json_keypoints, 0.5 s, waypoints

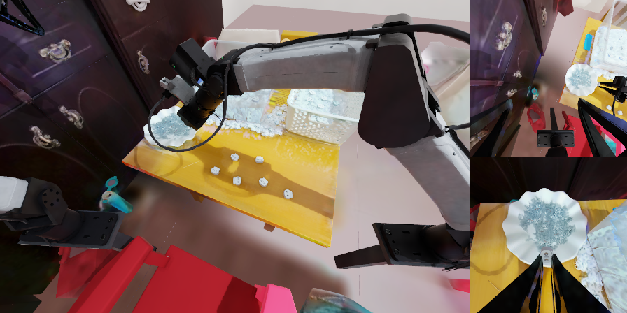R 301 171 70, 29 58 -76, 91 -40 4, 15. L 280 445 318, 50 2 -87, 0 -100 -2, 98. Camera -83 0 424, 59 6 -81, 5 -100 -3
{"right": {"points": [266.4, 102.1, 161.9, 285.1, 178.5, 69.6, 317.0, 164.4, 71.0]}, "left": {"points": [219.7, 442.7, 422.1, 279.9, 385.7, 317.1, 279.3, 503.8, 319.1]}}

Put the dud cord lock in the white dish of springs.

{"right": {"points": [283.6, 135.9, 142.9, 314.2, 225.0, 67.1, 340.8, 211.4, 67.7]}}
